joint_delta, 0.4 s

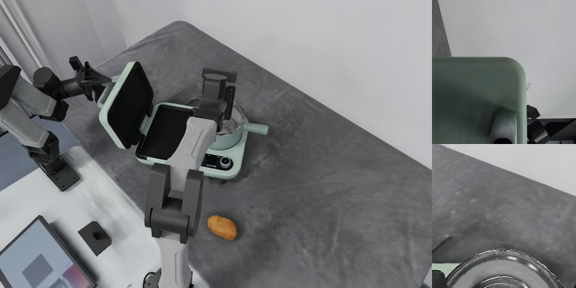R joints 31 109 88 -10 0 1, 465 -24 180, 74 43 -52, 50 -86 -1, 35. L joints 31 82 9 87 65 -107, 272 266 218, 82 -56 11, -6 12 99, 49. Camera -10 -447 918, 41 38 -83, 68 -73 0

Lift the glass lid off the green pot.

R501500500500497500465 L580533542489513498501
